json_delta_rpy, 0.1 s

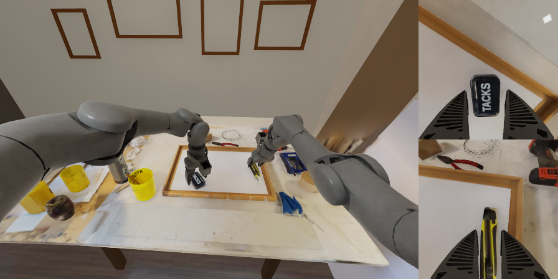R 765 -228 40, 47 6 -88, 11 -99 -1, 49. L 655 83 43, 18 5 -98, -49 87 -5, 81. Base. Camera 55 26 661, 84 -1 -54, -1 -100 0

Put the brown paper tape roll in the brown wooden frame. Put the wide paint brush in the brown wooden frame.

{"right": {"position": {"x": -2.0, "y": -0.2, "z": 6.2}, "rotation": {"roll": 0.2, "pitch": 0.2, "yaw": 0.3}, "grip": 0.42}, "left": {"position": {"x": -4.9, "y": 1.9, "z": 14.2}, "rotation": {"roll": -0.3, "pitch": 0.7, "yaw": 0.9}, "grip": 0.69}}
